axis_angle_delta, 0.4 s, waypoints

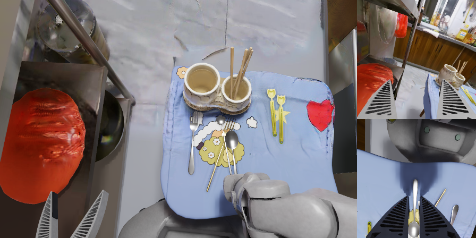R 398 -97 35, 15 2 -99, -17 99 0, 25. L 333 257 230, 92 -1 -38, 11 -95 30, 119. Camera 374 3 857, 22 9 -97, 9 -99 -7

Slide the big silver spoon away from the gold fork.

right position: -0.2 0.1 -0.1; rotation: 0.17 0.92 -0.36 0.5; gripper: 2.5
